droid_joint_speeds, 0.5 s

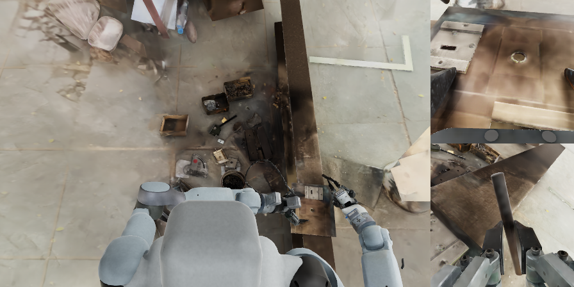R joints -105 43 50 90 14 21 -22, 399 -471 54, 87 27 -40, 46 -75 49, 13. L joints 18 -88 68 -74 -44 10 3, 295 -376 5, 5 -87 -49, -100 -6 0, 101. Camera -41 -15 1315, 43 2 -90, 1 -100 -1

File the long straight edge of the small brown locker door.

[0.53, -0.57, -0.39, -0.40, -0.02, 0.46, -0.62, 1.00, 0.08, 0.03, -0.11, -0.02, 0.10, -0.20, 0.05, 0.00]
